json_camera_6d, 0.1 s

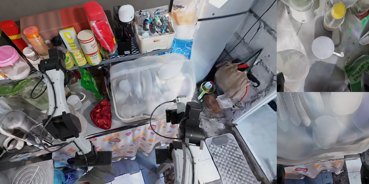R 192 89 831, -11 -31 94, 99 -15 7, 89. L -398 -32 856, -33 32 89, 39 -81 43, 91. Camera 980, -1 -52 -85
{"right": {"position": [0.192, 0.089, 0.831], "rotation": [-0.120, -0.938, -0.325, 0.986, -0.149, 0.068], "gripper": 0.089}, "left": {"position": [-0.398, -0.032, 0.856], "rotation": [-0.862, -0.487, -0.141, 0.389, -0.813, 0.434], "gripper": 0.091}}

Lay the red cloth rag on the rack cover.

{"right": {"position": [0.189, 0.095, 0.830], "rotation": [-0.120, -0.944, -0.306, 0.984, -0.155, 0.092], "gripper": 0.089}, "left": {"position": [-0.365, -0.026, 0.836], "rotation": [-0.639, -0.769, 0.030, 0.734, -0.597, 0.325], "gripper": 0.094}}
